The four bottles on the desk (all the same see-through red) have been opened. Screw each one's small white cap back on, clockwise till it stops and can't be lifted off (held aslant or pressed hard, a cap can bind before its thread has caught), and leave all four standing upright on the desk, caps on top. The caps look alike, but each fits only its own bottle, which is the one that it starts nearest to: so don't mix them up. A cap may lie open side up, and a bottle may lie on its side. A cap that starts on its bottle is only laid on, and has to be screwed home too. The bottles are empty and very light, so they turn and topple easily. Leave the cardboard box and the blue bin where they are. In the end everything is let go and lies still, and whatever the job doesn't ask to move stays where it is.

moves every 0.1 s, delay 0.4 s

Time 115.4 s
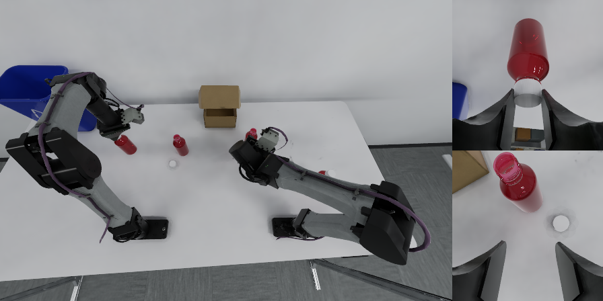C564 R532651324521558579589521461060 L389645336502600498534497406030

R516509485487514510500 L499508506503500500490
R514508485487514510500 L498508506503500500526
R514508484487514510500 L498508506503499500526
R513508484487514510500 L498508505503499500520
R511508484487514510500 L499508504
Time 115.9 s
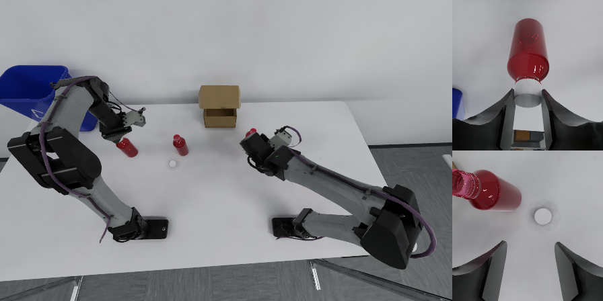C564 R540653322525571566578526442059 L389648335503600496534496406030

R509507484487515510500 L499505503
R508506485488515510500 L499501503
R507507485487515510500 L499495502
R506509485486515510500 L500491500
R505510486486515510500 L501482500
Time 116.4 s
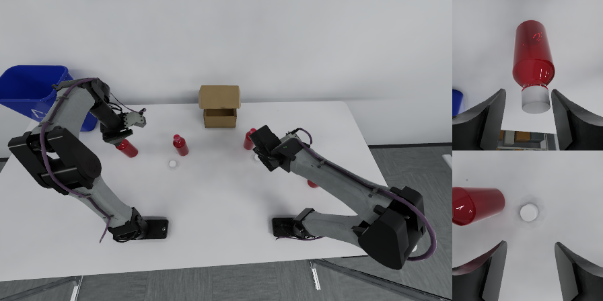C564 R546654320526582551561526426059 L389649335503600497534497406056

R503511487485515509500 L501473500
R501513488485515509500 L502471498
R500514490484515509500 L503476492497500499500
R499515491485515510500 L504488488494500498500
R498515493485516510500 L504493488494500498500
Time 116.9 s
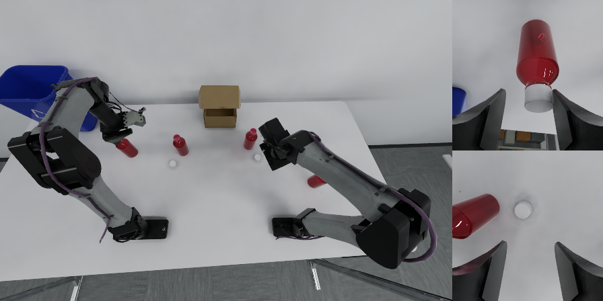C564 R549652319523590538541526413059 L388648337502600501535500406056

R495516495485515510500 L504496490495500498500
R493516498485515510500 L503498491495500499500
R491519502485515511500 L503497492496500499500
R490521504485516511500 L503497492496500499500
R489523505486514510500 L503498494496500499500
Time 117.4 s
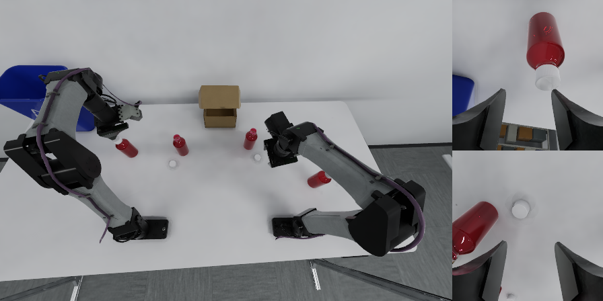C564 R549653320517596523520520404059 L388641338501600503535503406056

R489522503487511509500 L502498496
R490520501489508507500 L502499497
R491518501490506506500 L501500498
R492516500492505505500
R493517500492504504500
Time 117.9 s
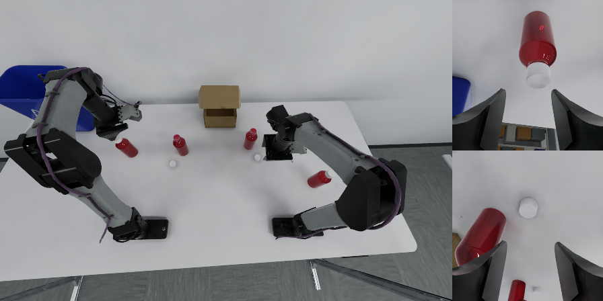C564 R547657325508599511500511401059 L388641337502600500535500406056

R493517500493504504500
R493517501493504504500
R493517501494504504500
R494515500494503503500
R495513499495502502500
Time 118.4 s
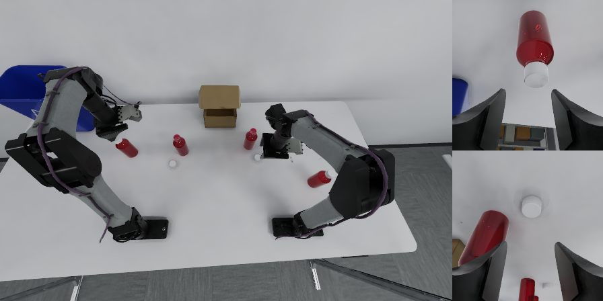C564 R545660328503600505493506400059 L388641336502600498535498406056

R496512498495501502500
R497512497495501501500
R497512496495500501500
R497512496495500501500
R498510496496500501500
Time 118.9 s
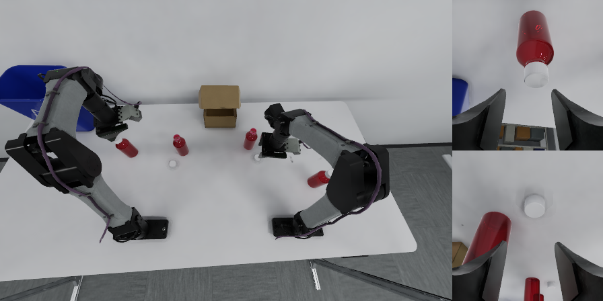C564 R544661329501600504490504401059 L388641336502600498535498406056

R498506497
R499503498
R500502497
R500502497
R501502497
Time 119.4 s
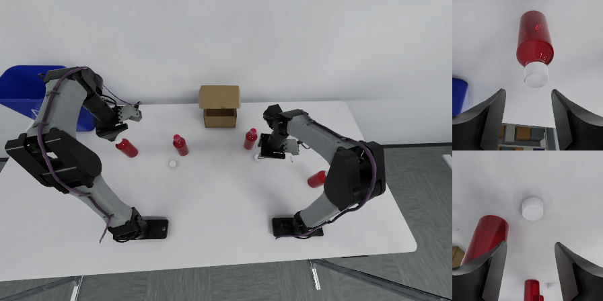C564 R543664329500600501489501401059 L388641336502600498535498406056

R501503497
R501502497
R501502497
R501502497
R501502497
R500502498
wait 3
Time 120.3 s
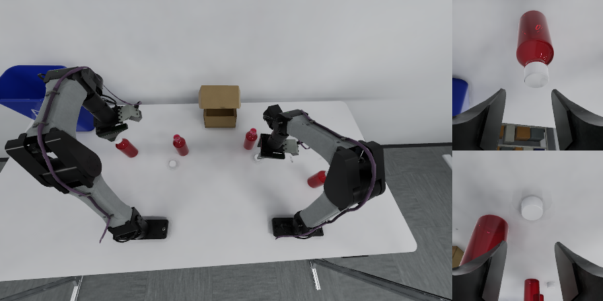C564 R543664329500600500489500401059 L388641336502600498535498406056

R500503500 L508497502503500500500
R500506500 L515494504505500499500
R499511501 L527489506509500498500
R499515501 L540484507512500497500
R498516502 L545480506514499496500
R499515503 L548476506517498495506
R498514504 L548477504517497493506
